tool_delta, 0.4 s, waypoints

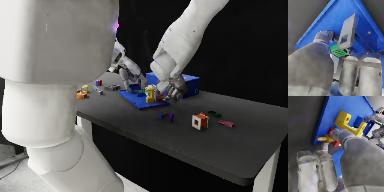R 75 315 975, -47 81 34, -87 -37 -32, 13, tips -38 -89 191, -36 -108 192, -19 -80 97, 0 -82 92, 20 -87 81. L -40 320 1125, 7 98 -16, 91 0 42, 58, tips -49 68 199, -49 138 200, -17 78 100, 1 80 93, 21 82 84. Camera 347, 0 30 95, 100 0 0

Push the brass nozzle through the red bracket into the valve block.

R494501504500500500487m500500500 L500500500500500500457
